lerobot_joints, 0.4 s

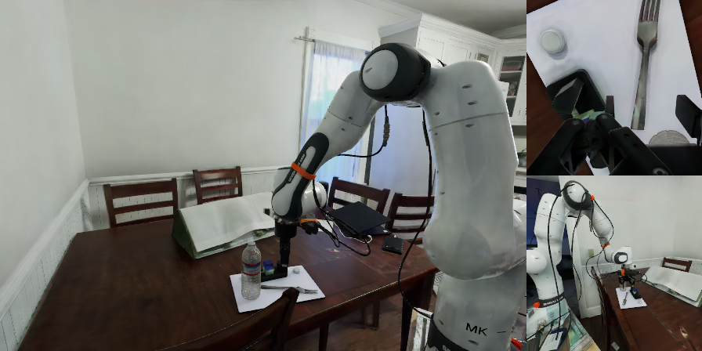R joints -28 18 9 -136 -6 155 -42, 477 -157 98, -1 -2 -100, -49 87 -1, 60. Camera 89 553 589, 55 -81 -21, -82 -57 2
{"j1.pos": -27.6, "j2.pos": 17.8, "j3.pos": 9.0, "j4.pos": -136.4, "j5.pos": -6.3, "j6.pos": 154.8, "j7.pos": -42.3, "grip.pos": 69}

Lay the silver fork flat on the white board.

{"j1.pos": -29.5, "j2.pos": 2.8, "j3.pos": 11.2, "j4.pos": -139.0, "j5.pos": 1.1, "j6.pos": 142.6, "j7.pos": -48.8, "grip.pos": 100}
